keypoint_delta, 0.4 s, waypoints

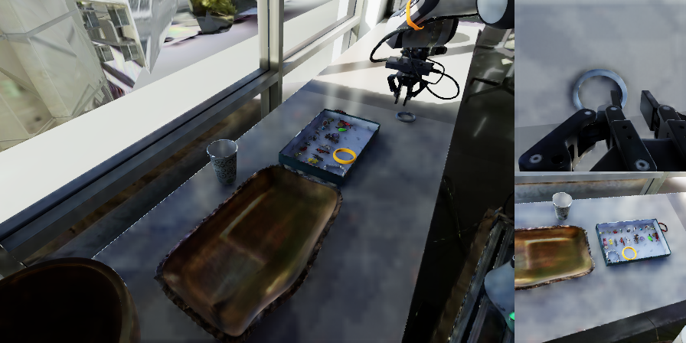R 520 501 952, 3 100 -1, -76 3 66, 26. Camera 574, -3 66 75, 100 4 0

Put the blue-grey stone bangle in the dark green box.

R512508515492501505498499498
